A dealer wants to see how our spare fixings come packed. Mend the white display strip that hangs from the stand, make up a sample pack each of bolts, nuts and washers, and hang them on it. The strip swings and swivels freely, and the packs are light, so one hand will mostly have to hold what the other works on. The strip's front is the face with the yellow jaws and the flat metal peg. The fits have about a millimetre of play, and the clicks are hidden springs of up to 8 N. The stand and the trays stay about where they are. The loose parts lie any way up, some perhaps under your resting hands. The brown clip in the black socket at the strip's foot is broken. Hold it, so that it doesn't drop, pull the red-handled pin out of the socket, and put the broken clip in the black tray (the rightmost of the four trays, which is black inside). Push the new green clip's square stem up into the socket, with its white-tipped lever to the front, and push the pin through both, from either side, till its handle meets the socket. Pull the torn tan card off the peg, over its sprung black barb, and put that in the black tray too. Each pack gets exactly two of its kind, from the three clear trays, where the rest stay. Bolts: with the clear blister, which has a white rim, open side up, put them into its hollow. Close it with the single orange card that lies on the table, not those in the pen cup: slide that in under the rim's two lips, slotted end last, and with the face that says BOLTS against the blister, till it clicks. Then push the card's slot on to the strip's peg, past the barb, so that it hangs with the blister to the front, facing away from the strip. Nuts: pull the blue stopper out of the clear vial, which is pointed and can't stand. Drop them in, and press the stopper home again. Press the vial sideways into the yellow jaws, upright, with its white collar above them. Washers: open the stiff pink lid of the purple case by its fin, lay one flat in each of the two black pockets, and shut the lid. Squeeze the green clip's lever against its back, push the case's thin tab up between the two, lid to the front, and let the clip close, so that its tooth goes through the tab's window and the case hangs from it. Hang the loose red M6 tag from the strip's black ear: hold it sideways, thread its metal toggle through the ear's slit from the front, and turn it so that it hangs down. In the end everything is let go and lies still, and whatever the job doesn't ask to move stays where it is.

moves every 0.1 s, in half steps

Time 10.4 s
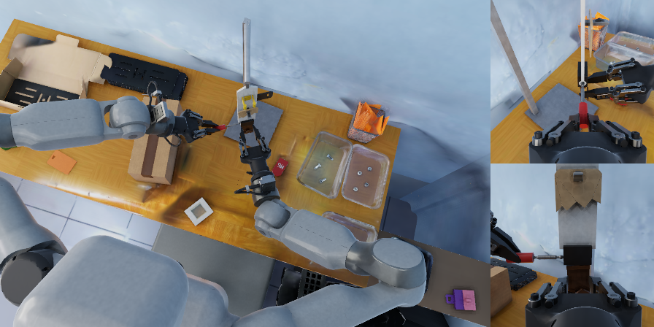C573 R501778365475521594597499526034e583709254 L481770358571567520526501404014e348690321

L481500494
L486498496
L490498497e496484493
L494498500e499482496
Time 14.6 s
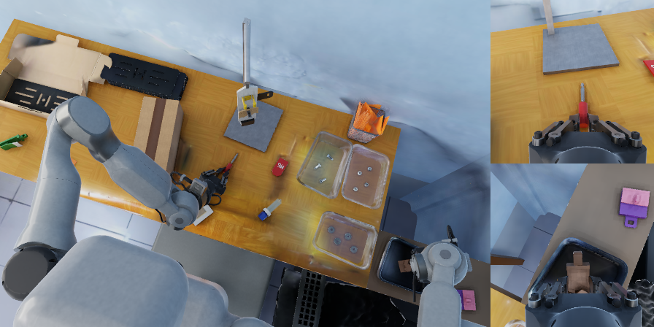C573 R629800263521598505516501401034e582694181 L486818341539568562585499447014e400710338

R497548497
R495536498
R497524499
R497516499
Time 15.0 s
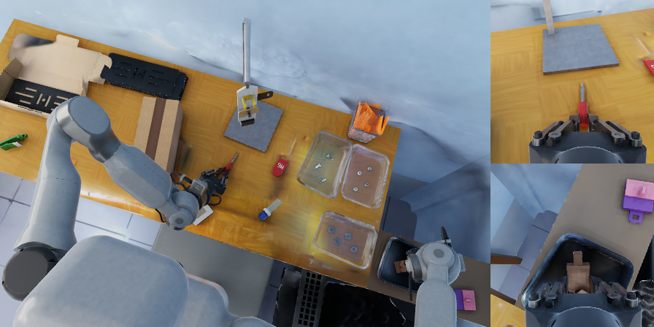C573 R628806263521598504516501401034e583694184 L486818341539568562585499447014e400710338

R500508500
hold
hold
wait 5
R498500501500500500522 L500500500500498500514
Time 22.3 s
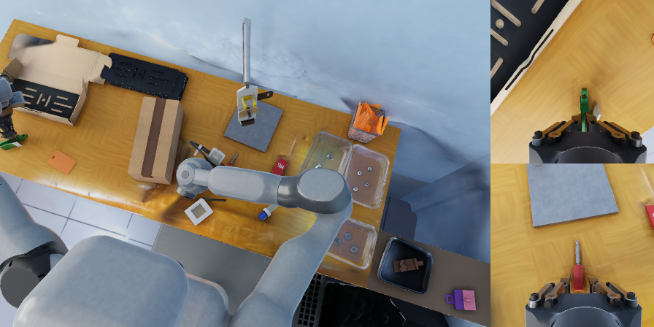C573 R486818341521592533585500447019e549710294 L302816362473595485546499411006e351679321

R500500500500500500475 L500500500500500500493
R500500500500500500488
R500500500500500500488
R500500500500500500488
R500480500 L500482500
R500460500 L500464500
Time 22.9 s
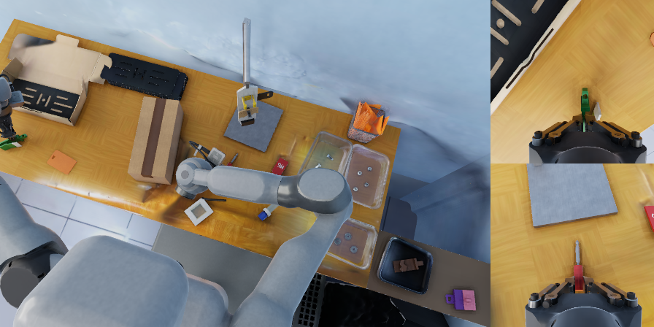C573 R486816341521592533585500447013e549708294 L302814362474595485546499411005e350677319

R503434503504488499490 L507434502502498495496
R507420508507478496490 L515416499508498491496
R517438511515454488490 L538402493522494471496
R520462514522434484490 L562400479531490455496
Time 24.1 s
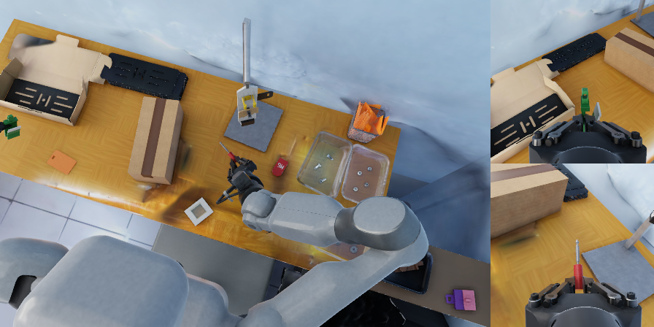C573 R492797345470570565569470565013e572678271 L337756354553570548565502424005e331647258

R566466526534440476490 L604450483525498462496
R586452534543446472490 L625490493514504474496
R597438541550452474490e539484423 L642516500507512483496
R607436546555456475490e543500422 L639528503505514490496
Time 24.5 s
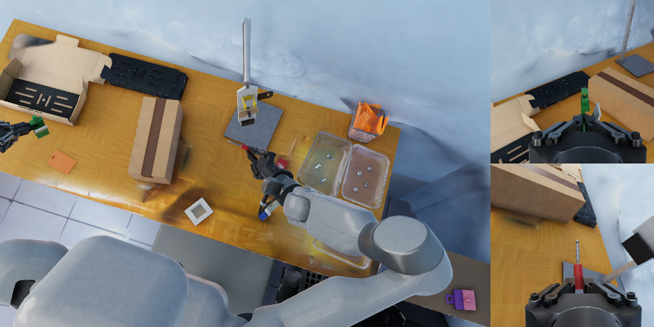C573 R504787351452555569530437571013e577672260 L360754354564556553563500423005e329649253

R611434546555458477490 L639530505504514492496
R611434546555458475490 L640532502503514490496
R600440544550464479490 L639532503503514490496
R586448540544468481490e516532480 L637532504502512493496
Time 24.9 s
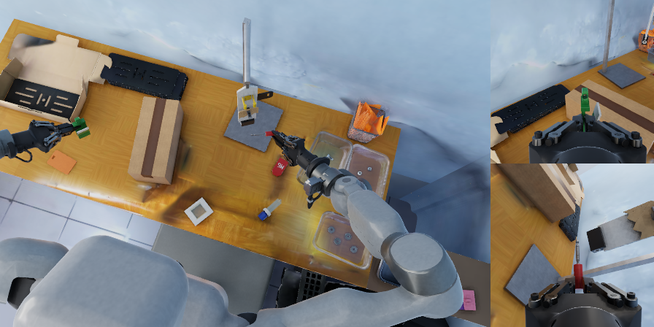C573 R522775358437537568499412547013e582674252 L386761356571551549557499418005e325657260

R556464540531478487490e509530497 L637530504502512493496e482552551
R537468546523486492490 L639530503504514492496e478566554
R505482534511492496490 L636532502504514492496
R491490530 L635528504503514490496
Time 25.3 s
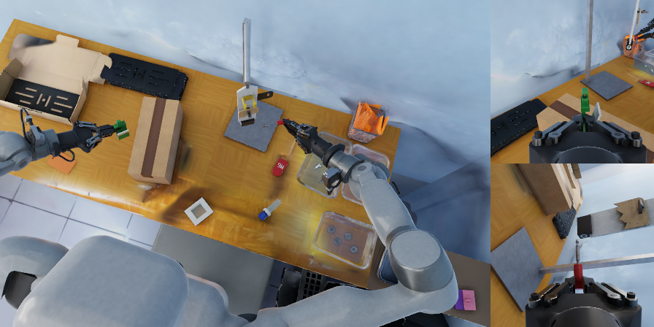C573 R528770366433532567490407534013e582678253 L413768358577546543549499413005e321672270

R485496518 L633526505503514490496
R490496514 L632528508504512492496
R496498506 L632526508504512492496
R499496503 L632524509506512492496
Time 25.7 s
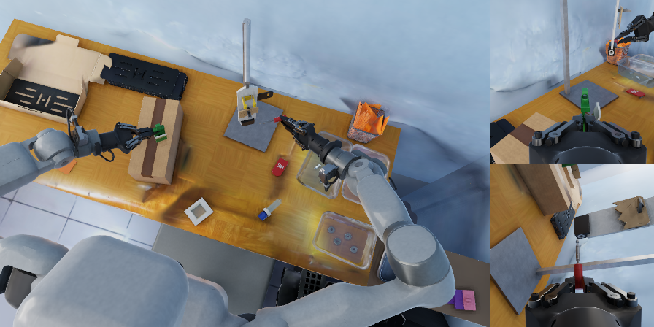C573 R526769368433532567490407534013e581678255 L440775358583542537541499409005e320702278

L628524515506510492496
L628522515505510490496
L627524513506510492496e575666527
L627528511504512492496e588652527
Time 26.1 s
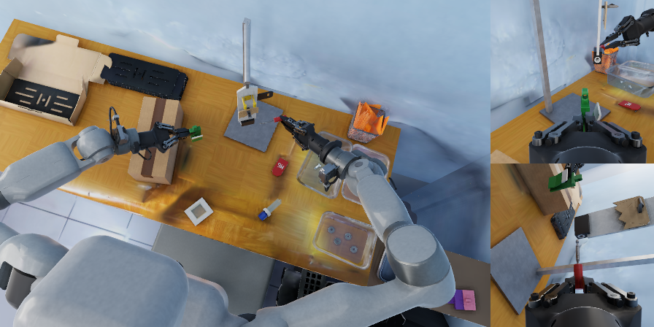C573 R526770368433532567490407534013e581678255 L467781360588536531533501406005e331734286

L627528513501510491496
L624530516504510494496
L612524512504510494496
L595522512502508495496e584560528
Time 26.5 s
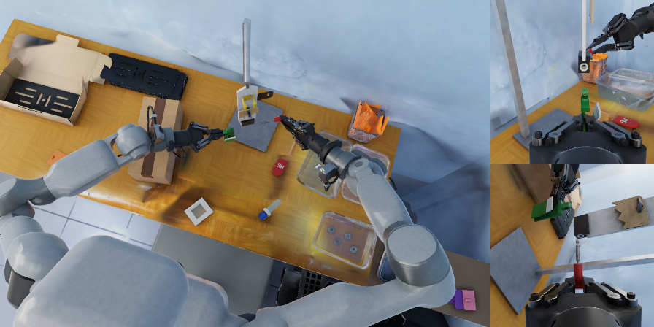C573 R526769368433532567490407534013e581678255 L491786362592531525526501403005e349753293

L573512515e569544521
L560502513
L541492514
L530492509
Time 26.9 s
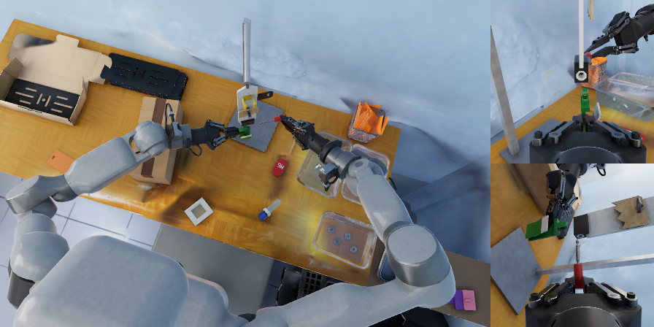C573 R526769368433532567490407534013e581678255 L502787364592530524525501403005e359759296

L517494507
L510496505
L505498502
hold
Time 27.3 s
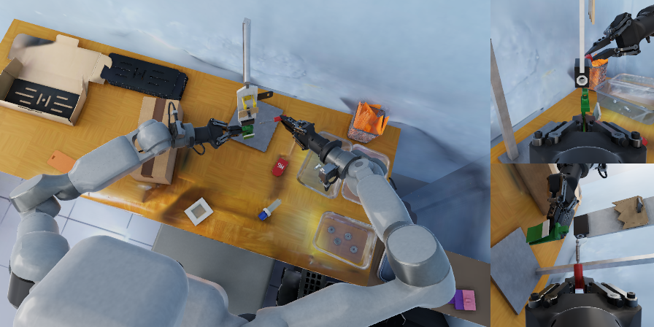C573 R526769368433532567490407534013e581678256 L504786364592530524525501403005e361759297

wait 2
R494500506 L501494502500502500496
R487498513499502498490 L499490504
R486500513 L496488508
R484498510 L496490506
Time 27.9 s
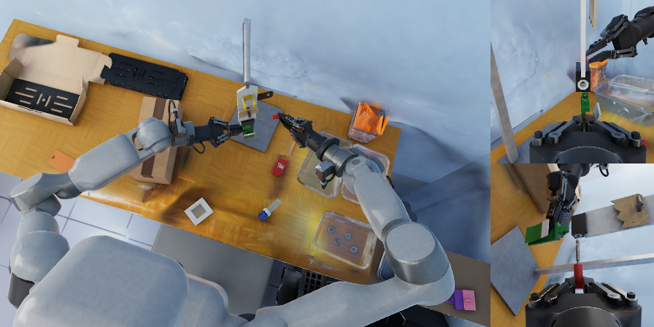C573 R525769370434532567490407535014e581677257 L504785365592530523524501403005e361759298

R492500507 L495488504
R495502504 L498486501
R499504503 L498484501
L498486501
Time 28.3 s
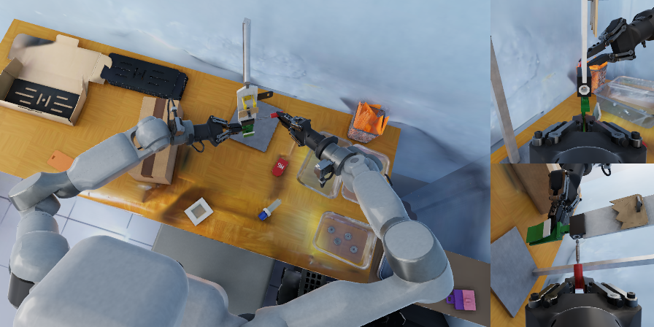C573 R524768370433532567490407534014e580677257 L504783365592530523524501403005e361758298

L499484503
L499482503
L499478503
L498480501
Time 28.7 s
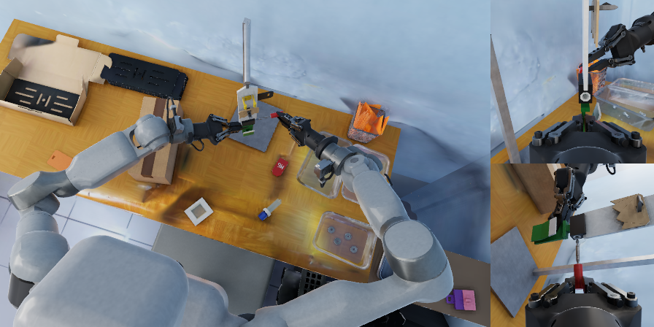C573 R524769370433532567490407534014e580677258 L504780365592530523524501403005e361758299

L498486501
L498494501
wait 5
R497498499 L501498502
R493498498499502498490 L501496502
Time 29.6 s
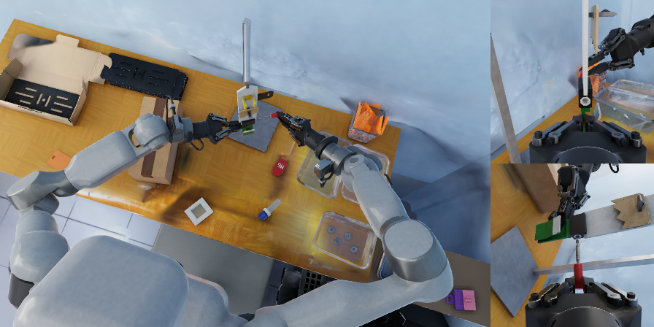C573 R524769371434533568489407535014e580677258 L503778365592530523524501403005e360757299

R488498496
R485498494
R487500494
R487502494
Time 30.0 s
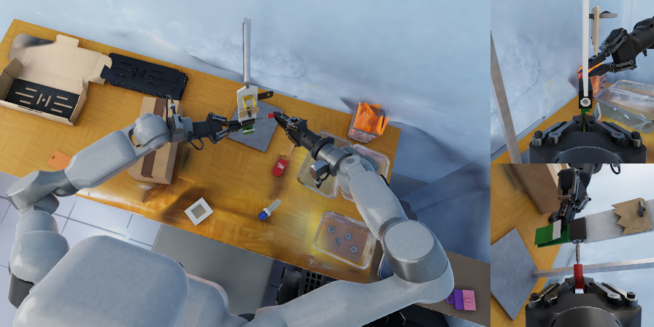C573 R521769370434533568489407535014e580676257 L503778365592530524524501403005e361757299

R483500493
R478500493
R474500492
R474500492
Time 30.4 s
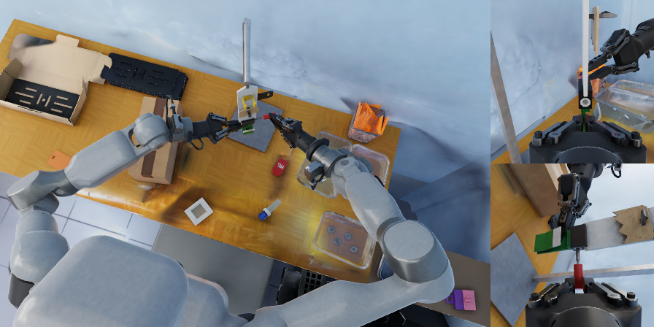C573 R517769369435533568489407535014e580676257 L503778365592530524524501403005e361757299

R471500491
R471500491
R478500493e504504494
R485500494e504506494
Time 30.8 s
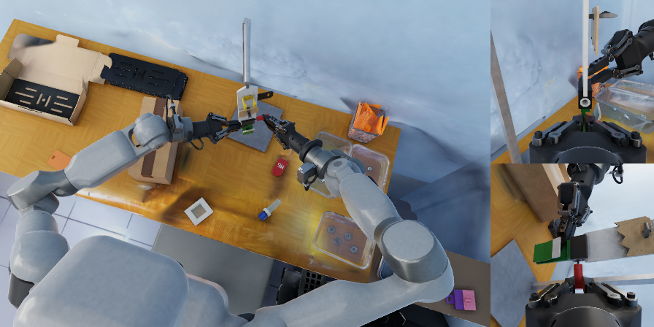C573 R513769368434533568489407535014e580676258 L503778365592530524524501403005e361757299

R490500495
R488500496
R487500494
R487500494
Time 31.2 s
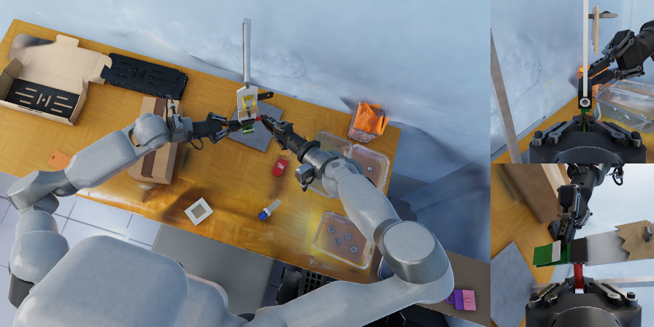C573 R512769368435533568489407535014e580676257 L503778365592530524524501403005e360757299

R490500497
R495500498
R497500497
R497500497
R497500497
R497500497
R497500497
R497500497
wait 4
R497500499500500500540
R499498498500500500540
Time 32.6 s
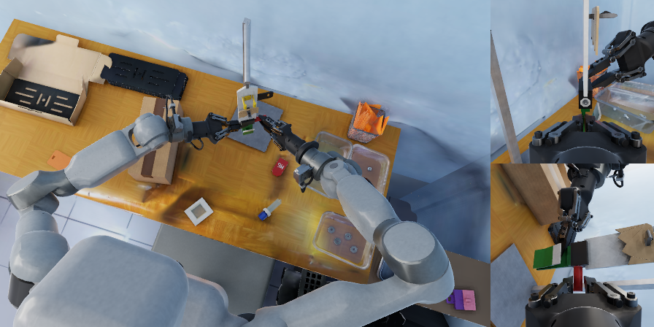C573 R510769367434533568489407535029e580676256 L503778365592530523524501403005e360757299

R513492489500500500540
R530486483500502500536
R530478477491516516523
R521468476483528529512
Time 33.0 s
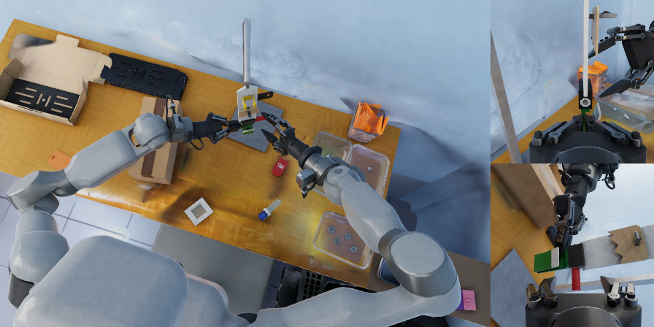C573 R512766362435532569498408540072e582675250 L503778365592530524524501403005e360757299

R505460473474538543500
R498456475471544550500
R491454474473544556500e525524424
R491454474475542557500e525534426
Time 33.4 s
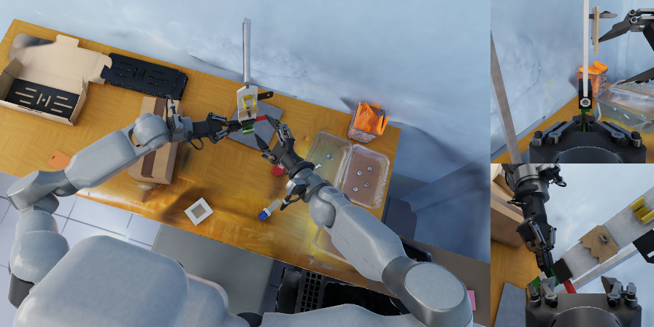C573 R511757357447526581542425551073e587677238 L503778365592530524524501403005e360757299

R493454473477540561500
R490456472479538562500
R492456475482538563500
R491460474482538563500
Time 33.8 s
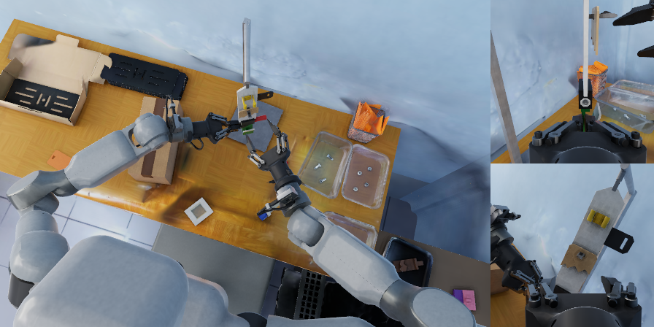C573 R508748352461518591582461542073e589683229 L503778365592530524524501403005e360757299

R492468475486532558500
R490472478490524550500
R494486489492520539500e503520508
R494488500493516530500
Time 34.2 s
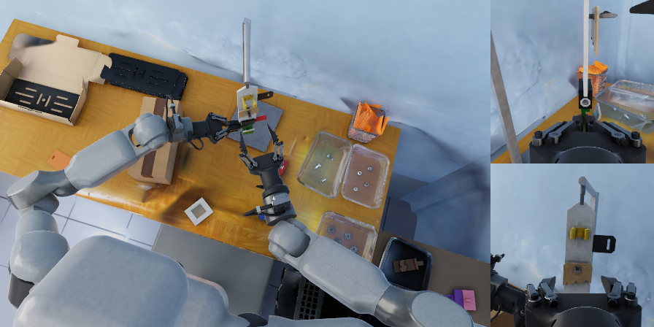C573 R506741349472512595596494529073e590686228 L503778365592530524524501403005e360757299

R494502513495508516500
R493506522
R501510521
R503508516
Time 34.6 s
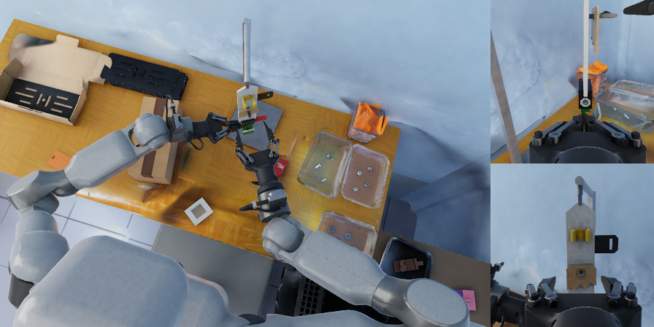C573 R504741351473512596596499528073e589687234 L503778365592530524524501403005e360757299

R508508510
R509506508
R510506505
R510506505
R510506505
R510506505
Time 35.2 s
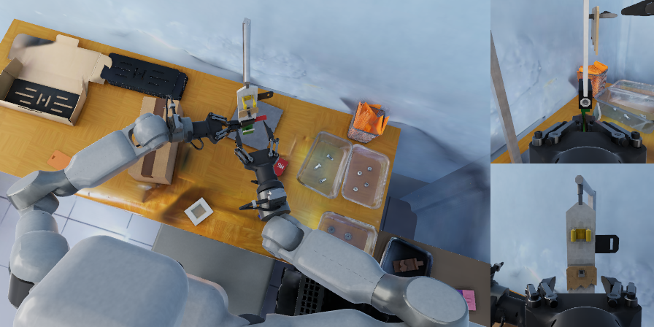C573 R504741352473512596596499528073e589686235 L503778365592530524524501403005e360757299

R510506505
R507504502
R504502501
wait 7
R498502513500504500500
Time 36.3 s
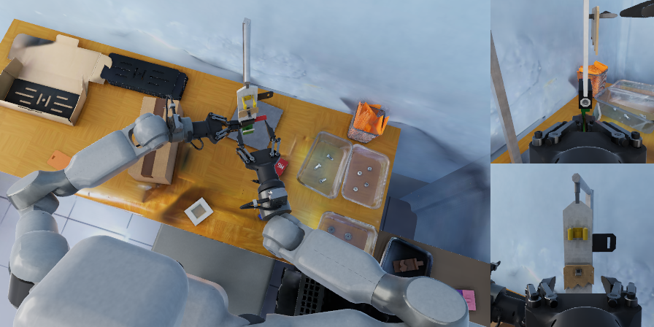C573 R505742352475512596597499526073e589686236 L503778365592530524524501403005e360757299

R495506527
R483506536500502500500
R484506539
R483504531e491510535
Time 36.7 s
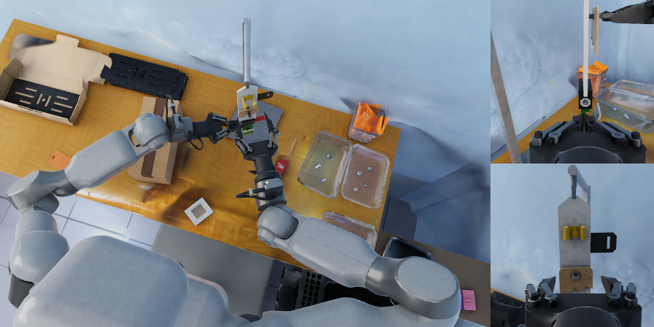C573 R504743359477512597597499523073e587686244 L503778365592530524524501403005e360757299

R487502524e496514520
R492504513
R492502509
R495502504
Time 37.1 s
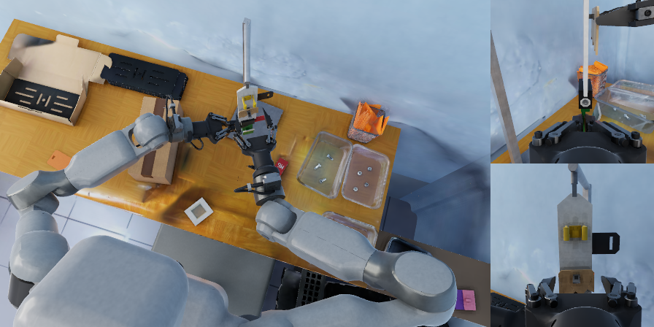C573 R503743362477512597597499523073e586687246 L503778365592530524524501403005e360757299

R496500501
hold
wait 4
R497500499500500500460
R497500499500500500460
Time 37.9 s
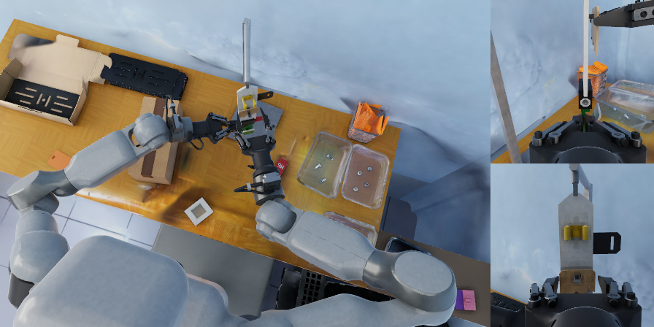C573 R503744362477512596597499524059e586687247 L503778365592530524524501403005e360757299

R498500501500500500460
R500498500500500500460
R500498500500500500460
R500500500500500500460
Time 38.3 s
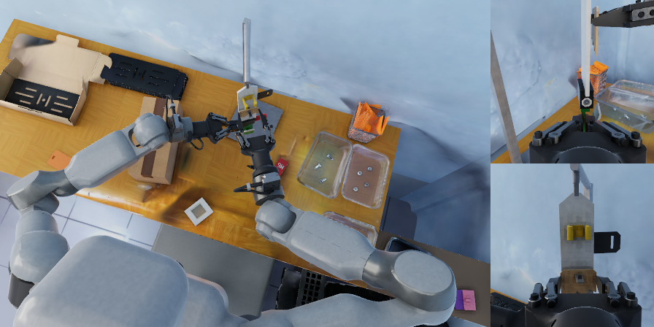C573 R503744362477512596597499524055e586687247 L503778365592530524524501403005e360757299

R499498496
R499498490
R500498487
R502500487
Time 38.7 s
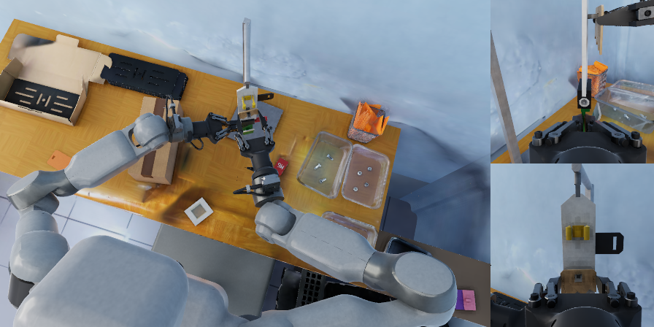C573 R502743360476512596597499524055e587688246 L503778365592530524524501403005e360757299

R504500486
R505500484
R504500482e509514476
R504500482e509514476
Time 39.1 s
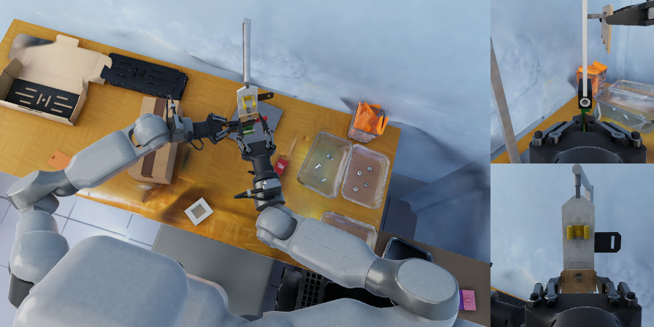C573 R503743358476512596597498524055e588689243 L504778365592530523524501403005e361757299

R504502482
R504502482
R504500482
R506500481
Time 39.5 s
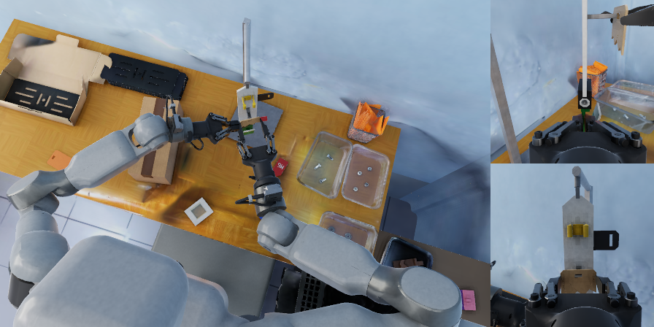C573 R504744355476512596597499524055e589690239 L503778365592530523524501403005e361757299

R504500488
R502500495
hold
hold
R504496480 L498500501500496500496
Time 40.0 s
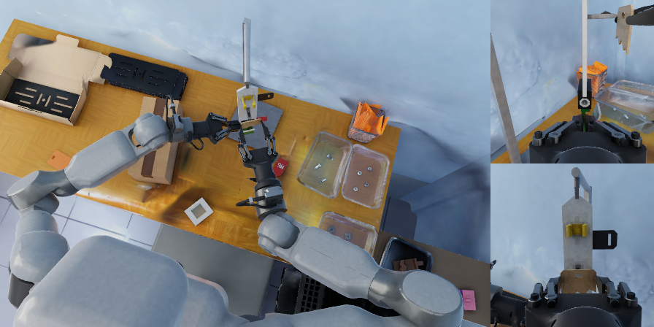C573 R504744354477512596597499524055e589690238 L503778365592530523524501403005e361757299

R508494461 L498500501500490500496
R538494464500494494490 L500500494500490500496
R565494473500486487490 L503500490499492498496
R616514481495492480490 L502500493
